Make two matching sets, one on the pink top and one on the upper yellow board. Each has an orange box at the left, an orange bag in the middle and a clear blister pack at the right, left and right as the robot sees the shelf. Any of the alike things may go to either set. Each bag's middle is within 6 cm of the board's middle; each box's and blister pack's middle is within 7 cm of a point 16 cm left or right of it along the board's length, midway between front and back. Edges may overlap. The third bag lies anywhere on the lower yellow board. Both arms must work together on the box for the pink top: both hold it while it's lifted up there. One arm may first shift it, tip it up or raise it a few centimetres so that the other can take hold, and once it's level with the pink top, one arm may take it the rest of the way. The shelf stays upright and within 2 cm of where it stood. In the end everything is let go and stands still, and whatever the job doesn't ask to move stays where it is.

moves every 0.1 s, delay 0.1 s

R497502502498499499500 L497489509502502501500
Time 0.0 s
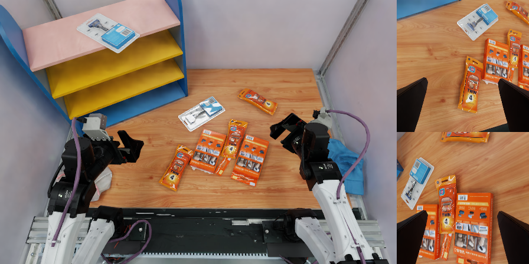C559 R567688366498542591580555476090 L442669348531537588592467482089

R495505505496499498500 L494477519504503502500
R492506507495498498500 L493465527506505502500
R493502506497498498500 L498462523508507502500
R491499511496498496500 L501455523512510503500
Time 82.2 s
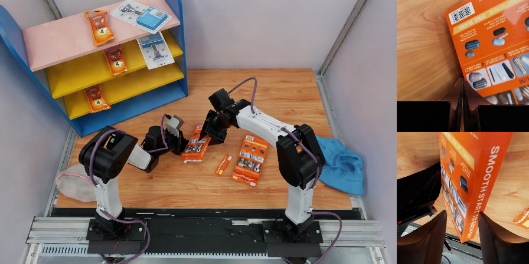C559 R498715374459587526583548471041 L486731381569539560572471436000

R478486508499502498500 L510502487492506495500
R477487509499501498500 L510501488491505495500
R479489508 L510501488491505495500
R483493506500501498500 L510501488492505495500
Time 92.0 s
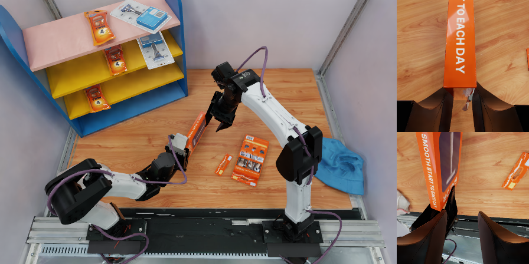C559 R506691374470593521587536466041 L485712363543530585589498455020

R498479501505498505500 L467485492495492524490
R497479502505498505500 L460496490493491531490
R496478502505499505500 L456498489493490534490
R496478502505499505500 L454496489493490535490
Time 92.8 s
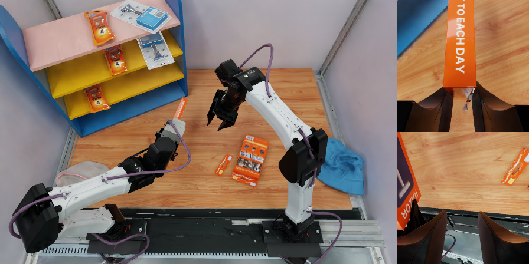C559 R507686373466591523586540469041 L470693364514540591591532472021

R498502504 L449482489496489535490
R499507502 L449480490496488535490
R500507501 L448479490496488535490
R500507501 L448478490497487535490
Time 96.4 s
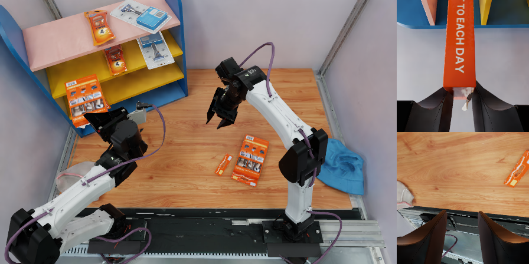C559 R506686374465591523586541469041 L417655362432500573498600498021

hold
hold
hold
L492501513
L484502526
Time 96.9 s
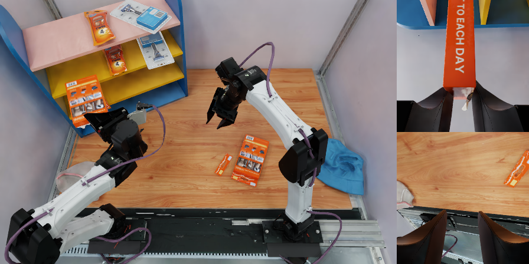C559 R506686374465591523586541469041 L417656362432500573497600498021

L477503537
L487501531502502498490
L491496534505505497490
L489489536508505496490
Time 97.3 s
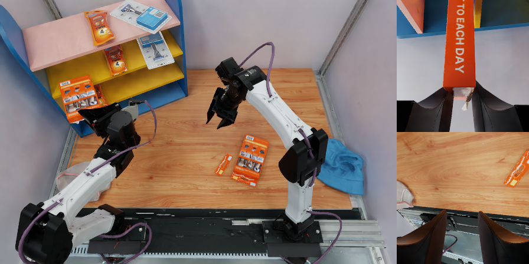C559 R506686374465591523586541469041 L409660370428503570495599490020

L484488542509504496490
L480490545508503496490
L482491546508504497490
L488491540508505497490
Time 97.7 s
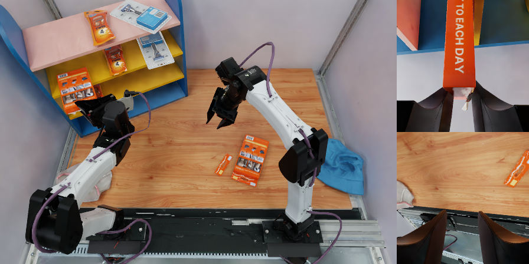C559 R506686374465591523586541469041 L402662380429503570496600491020

L488494540507505497490
L488497540507504498490
L489500538506503498490
L491503534506503499490
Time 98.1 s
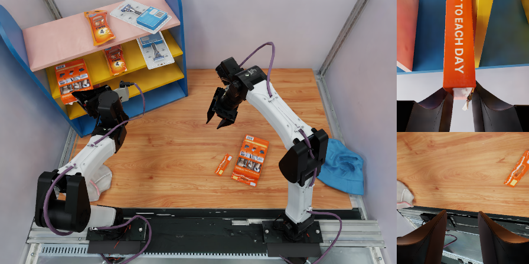C559 R506686374465591523586541469041 L397663391430503571498600494020

L497502523504503499490
L499503517503503499490
L501501511502503500490
L502500510
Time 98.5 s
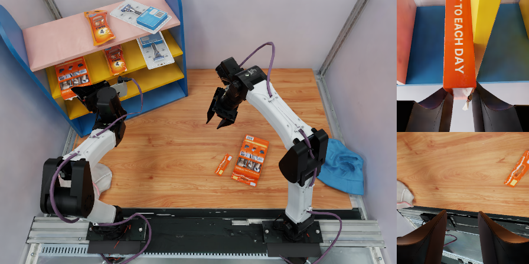C559 R506686374465591523586541469041 L395664396430501571499600497020

L503500507500502500531
L503500506500502500531
L509502495500502500528
L514503484
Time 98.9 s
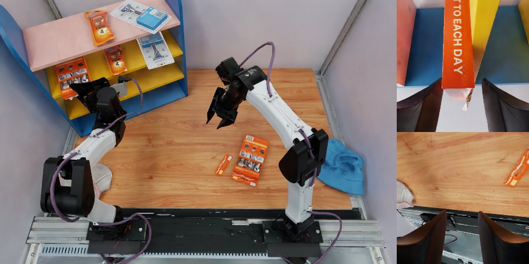C559 R506686374465591523586541469041 L395665397431501572499600497049

L517509476
L518510471
L513510478504499500500
L507514485503498500500
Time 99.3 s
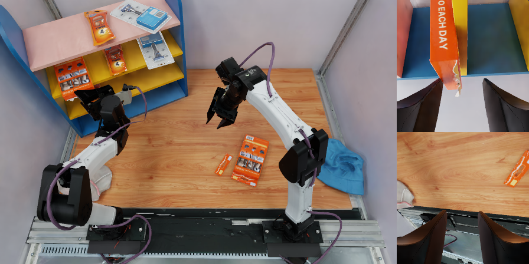C559 R506686374465591523586541469041 L398668392433503574498600495050

L502509493503497500500
L501502498504498499500
L498498508504498499500
L494498516503499499500
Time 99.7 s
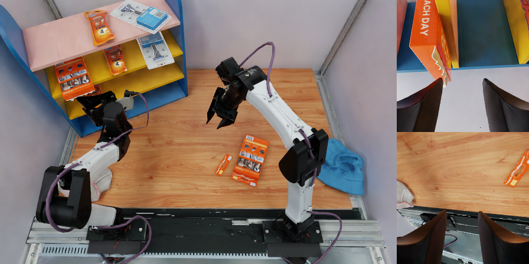C559 R506686374465591523586541469041 L399672388432503573498600495050

L490497524503499499500
L488490529505500499500
L489485529507500499500
L492485528507501499500
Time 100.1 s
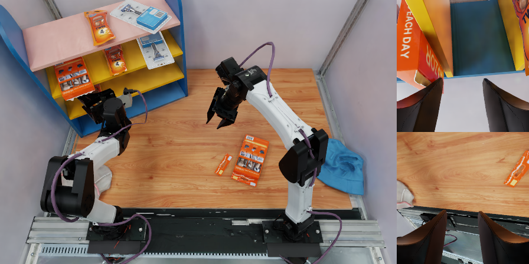C559 R506686374465591523586541469041 L397675393431505572498600491050

L499486514507501499500
L505485501507502499500
L514485483507501499500
L519486469507501499500
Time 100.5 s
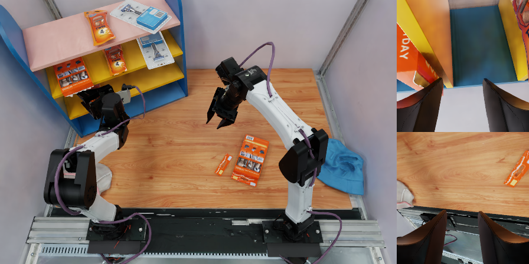C559 R506686374465591523586541469041 L395675397431505572498600491050

L521487465506501498500
L525490464505501496500
L526496466503500494500
L522504473500499494500
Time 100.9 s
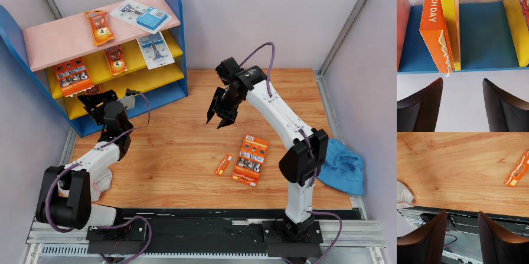C559 R506686374465591523586541469041 L402670388434502575499600496050

L526510476498500490500
L530513479496500487500
L525512483497500489500
L529508488497501486460
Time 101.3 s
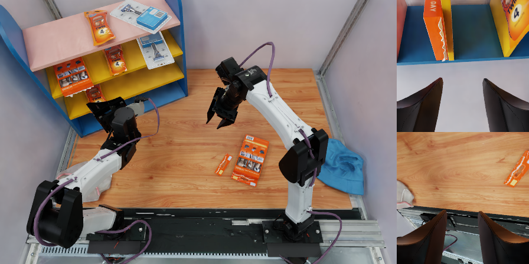C559 R506686374465591523586541469041 L410672382437508577505600494050

L531505491498501482460
L529502494499501484462
L534505494498503482488
L534511492496503481500
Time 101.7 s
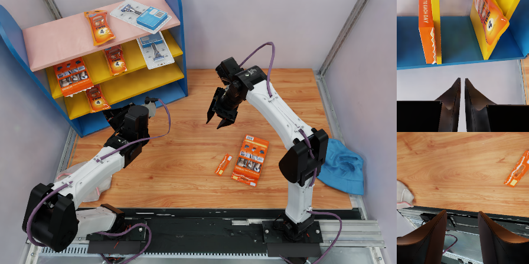C559 R506686374465591523586541469041 L422674379444521580520597489002

L531510494496502483500
L537511496496504481500
L539514496495505480500
L535511497496504482500
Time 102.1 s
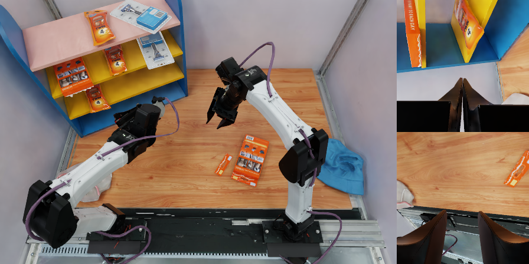C559 R506686374465591523586541469041 L431676378452533581534592483000

L540510497496505481500
L542510497496505479500
L537508498496505482500
L541509498496505480500
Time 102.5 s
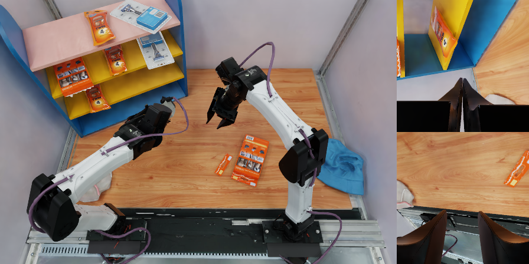C559 R506686374465591523586541469041 L440679377462543582546586477000

L543511498496506479500
L540509499497505482500
L543510499496506480500
L545510499496506479500
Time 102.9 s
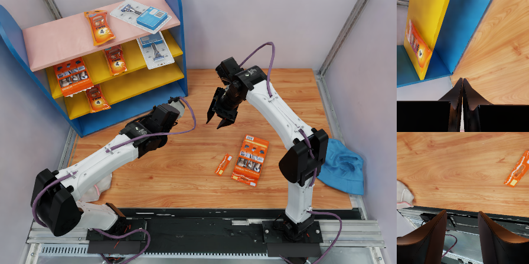C559 R506686374465591523586541469041 L452683376477553581559574468000

L542507500497505481500
L546509500497506480500
L549510500497506478500
L545508501498506480500
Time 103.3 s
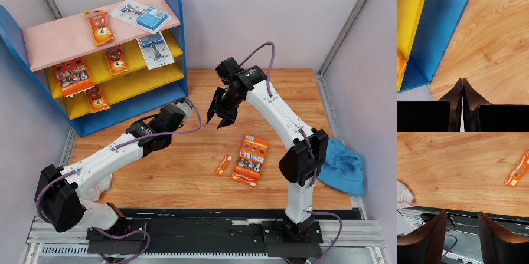C559 R506686374465591523586541469041 L462688374490561579568562461000

L549508503499506478500
L552509503499507476500
L549510503499506478500
R506504498501500501500 L550514502498507478500
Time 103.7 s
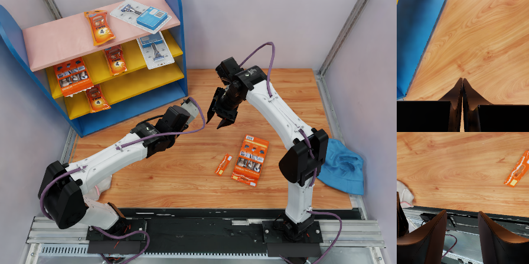C559 R506686374465591523586541469041 L471691374503565576574550455000

R513508496 L551520500497507478500
R516508496502501502500 L547520500497506480500
R522508498504501505500 L547519499497506480500
R526510499506500507500 L547516500497506480500
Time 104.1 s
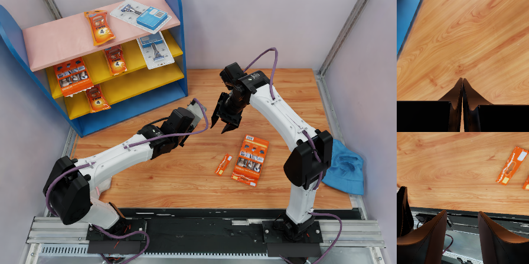C559 R510690371467592521586538466041 L482696374519566573578535448000

R531515496506499508500 L547516500498507479500
R521509501507498507500 L539512500499506483500
R519510502507498508500 L540513499499506483500
R520512502508497508500 L542511500499506482500
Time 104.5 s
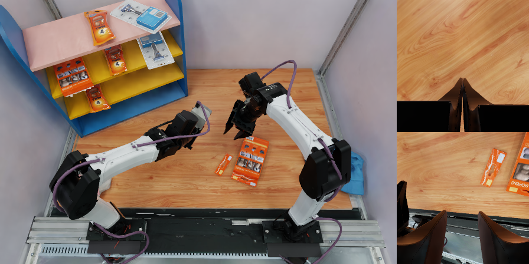C559 R522695368464590524583543464041 L492703373533565568579520443000

R527519496506497508500 L547514500498506480500
R522512499506498507500 L539512499498505483500
R521510501507497508500 L539511499498506483500
R521512500508496508500 L541509499499506481500
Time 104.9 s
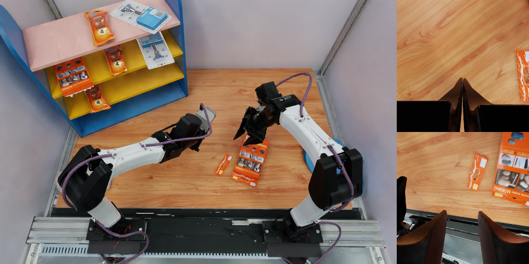C559 R532701366460588526580547463041 L500708373543563564579508439000

R528518496507497508500 L546512499499507479500
R523513498506497506500 L539510498499506483500
R522512499506496507500 L540509497499506483500
R522513499507495507500 L542505498499506481500
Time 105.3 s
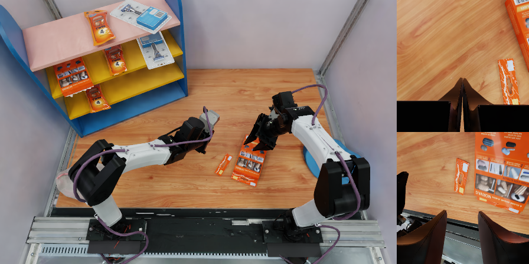C559 R541706363456585529577552463041 L508714373554559560576496435000

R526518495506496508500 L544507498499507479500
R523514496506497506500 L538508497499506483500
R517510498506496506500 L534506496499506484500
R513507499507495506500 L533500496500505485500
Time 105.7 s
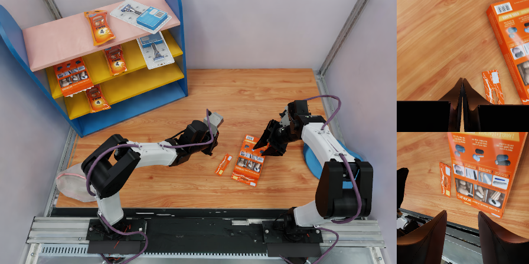C559 R551712361453583531574556462041 L516719373563554556572484433000

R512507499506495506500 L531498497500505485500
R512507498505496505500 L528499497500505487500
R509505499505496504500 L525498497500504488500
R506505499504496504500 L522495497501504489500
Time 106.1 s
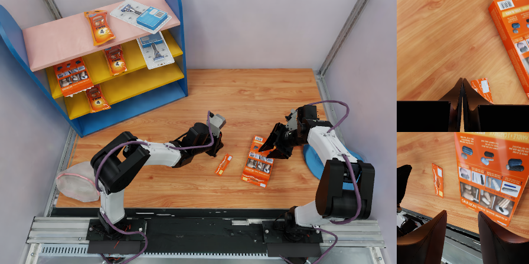C559 R556715360450580533572559465041 L521722372569549552569477431000

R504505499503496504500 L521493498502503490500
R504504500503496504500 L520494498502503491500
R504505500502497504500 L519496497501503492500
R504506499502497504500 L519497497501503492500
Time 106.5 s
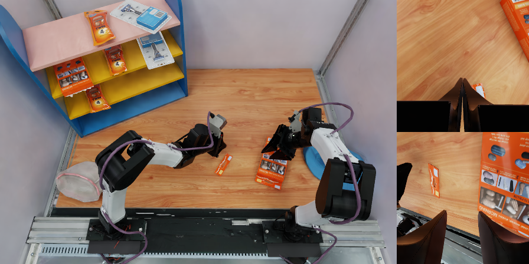C559 R558716359449579535572561467041 L524723372573546551566473430000

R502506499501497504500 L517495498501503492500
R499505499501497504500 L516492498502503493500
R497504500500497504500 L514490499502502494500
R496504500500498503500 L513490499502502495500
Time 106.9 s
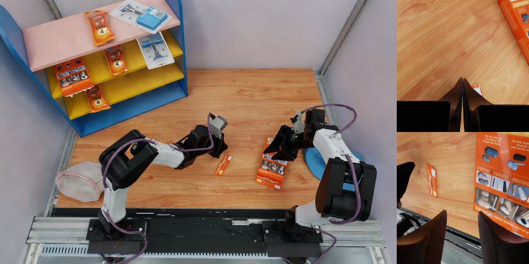C559 R560716359448578536572562468041 L525724372574545550565471430000

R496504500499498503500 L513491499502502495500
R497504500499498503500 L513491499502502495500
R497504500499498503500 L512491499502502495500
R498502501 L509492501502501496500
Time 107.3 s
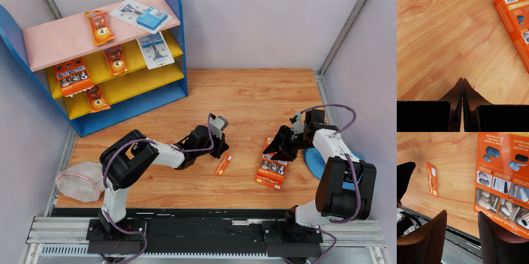C559 R560717358447577535571563469041 L526724371575543549564470429000

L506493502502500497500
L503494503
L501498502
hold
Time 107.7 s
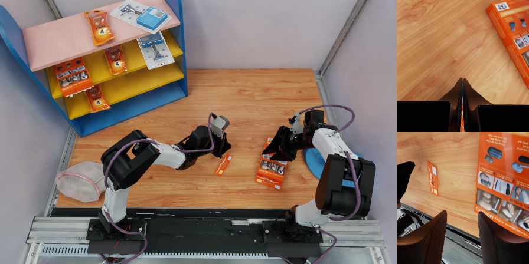C559 R559717358445576534570564469041 L528722371577540549562469428000

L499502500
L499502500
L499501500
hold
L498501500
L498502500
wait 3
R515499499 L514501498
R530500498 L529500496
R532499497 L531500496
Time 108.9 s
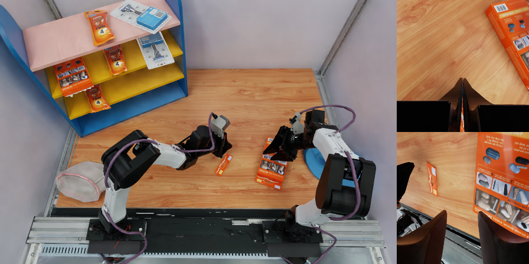C559 R560717359445576534570564469041 L529721372577539550562469428000

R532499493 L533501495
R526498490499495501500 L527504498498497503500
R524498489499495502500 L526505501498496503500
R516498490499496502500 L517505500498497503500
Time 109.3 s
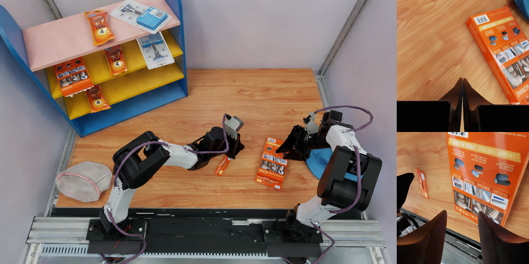C559 R574718360448577537570563468041 L542720370579538549560469426000

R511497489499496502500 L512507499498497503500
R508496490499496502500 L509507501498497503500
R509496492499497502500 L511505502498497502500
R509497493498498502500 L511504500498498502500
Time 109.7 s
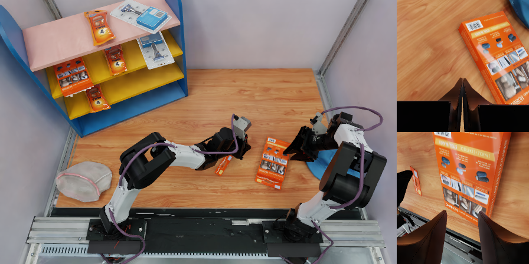C559 R579718359447577537571563470041 L548720369578539549561469427000

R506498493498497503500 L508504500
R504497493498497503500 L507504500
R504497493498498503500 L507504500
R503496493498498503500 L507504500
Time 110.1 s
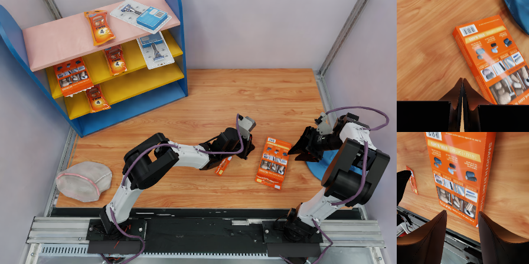C559 R583718358447577536571563470041 L551720369578539549562469428000

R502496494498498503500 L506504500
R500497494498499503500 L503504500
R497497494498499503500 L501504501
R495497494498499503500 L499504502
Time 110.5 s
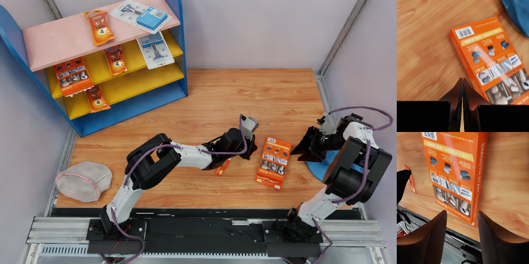C559 R586718358447577536572563471041 L553720368578540549562469428000

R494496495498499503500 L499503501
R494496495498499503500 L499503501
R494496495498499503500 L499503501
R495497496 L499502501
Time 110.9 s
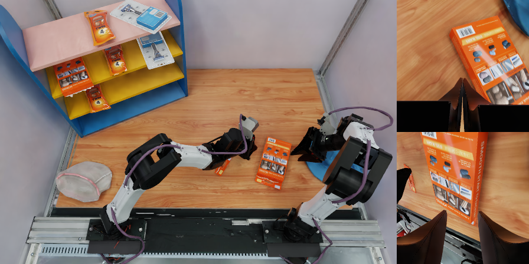C559 R586718357446577535571564471041 L553721369577540549562469428000

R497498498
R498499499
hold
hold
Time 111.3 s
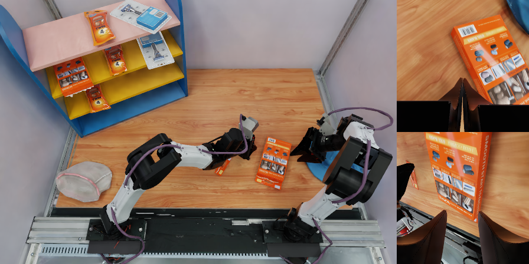C559 R585717357445576534570565470041 L553721369576541550563469429000

hold
R497515501 L505512498
R494530501 L508525496501499500500
R494530500 L508524496
R492533499 L507518496
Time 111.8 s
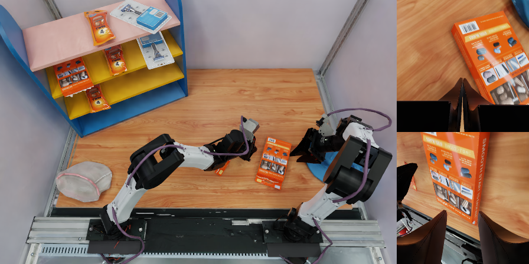C559 R584720356444576534570565470041 L554726368575543550564470429000

R492529502 L507505499502499497500
R492523504 L508496502503499495500
R492518503 L508497502502499496500
R492511504 L509497500502500496500
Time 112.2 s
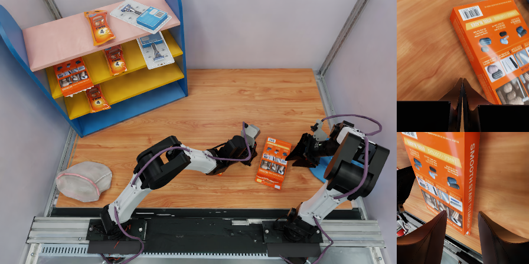C559 R583727356444576533570565471041 L555731367575543550564470429000

R491507503 L509498499
R486506503 L512499497
R482505504 L515499496
R481504504 L515499495
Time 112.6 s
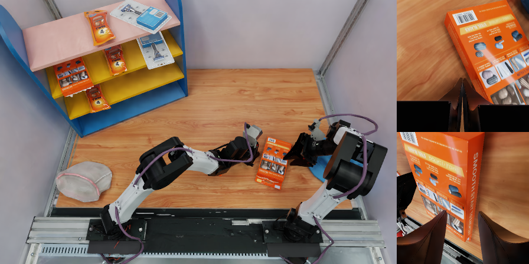C559 R581729358444576534571565472041 L558731366576541551564470429000

R482503505 L514499494
R487500504 L509499496
R489498502500502499500 L508499493
R489493501500502498500 L507500490499503499500
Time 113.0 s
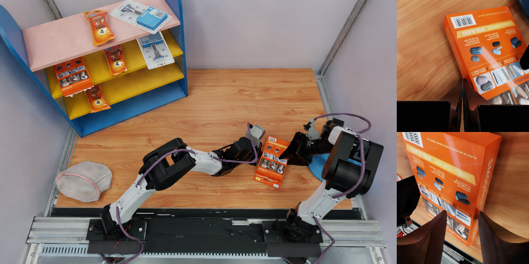C559 R578730359445576533571564471041 L560731368574541554567471431000

R489488500 L507499489498504499500
R486481501499501497500 L506499489498504499500
R485476502499501496500 L504500489498505498500
R480470503497501495500 L502500490498505498500
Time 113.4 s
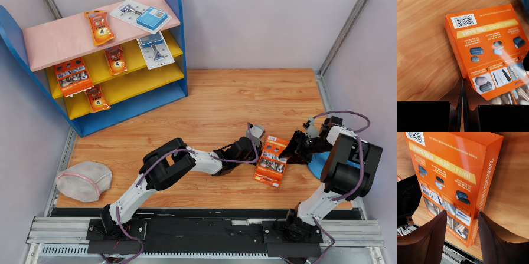C559 R577728359448579533574561471041 L560731368573541555567472432000

R477464506497502495500 L500499491498505498500
R471462508497502496500 L496500492498505498500
R467463509497503496500 L493500493498505498500
R464467510497504496500 L490500492496505497500
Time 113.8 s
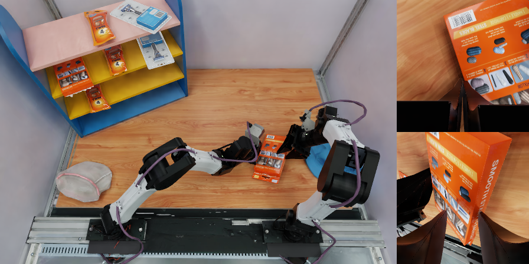C559 R573720361455584530580553470041 L559731370572541556568472432000

R462470510497504497500 L489500490495505497500
R469478508498504499500 L491500488495505498500
R471484508498504499500 L493500486494505498500
R474489508498505498500 L495500486494505498500
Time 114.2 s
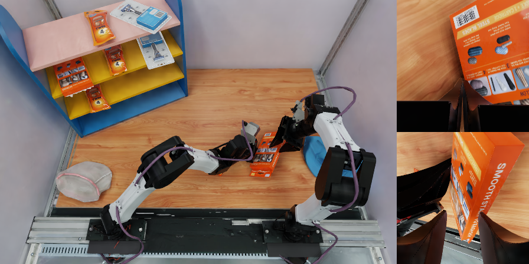C559 R566713364460587527583548470041 L557731371572539557569469434000

R475491509499504497500 L494500486493505498500
R482494507499504497500 L494500487494505498500
R488499505498505496500 L493500487494505499500
R493501505498505495500 L492500489495504499500
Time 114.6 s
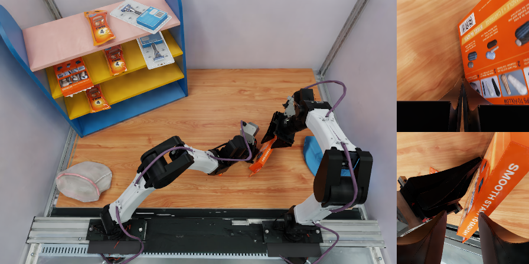C559 R557709366459587527582548470041 L557731371574539556567466434000

R494501505498504494500 L492501491495503500500
R494502505498504494500 L491500493496502500500
R495502505498504494500 L491500494496502500500
R495502506499504494500 L491500496497501501500
